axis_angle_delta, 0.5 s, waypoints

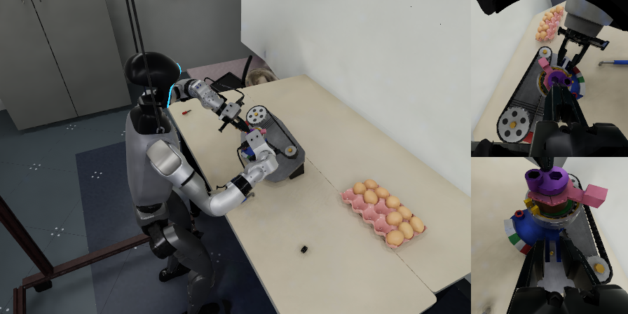R 341 -51 120, 32 83 -45, 88 -8 46, 20. L 307 7 176, 60 -57 -55, -80 -38 -47, 0. Camera -68 -805 863, 28 68 -67, 93 -38 0

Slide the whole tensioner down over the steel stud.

right position: 0.6 0.1 -0.9; rotation: -0.90 0.22 -0.38 0.4; gripper: 0.0
left position: 0.5 0.5 -1.1; rotation: 0.54 0.12 0.83 1.1
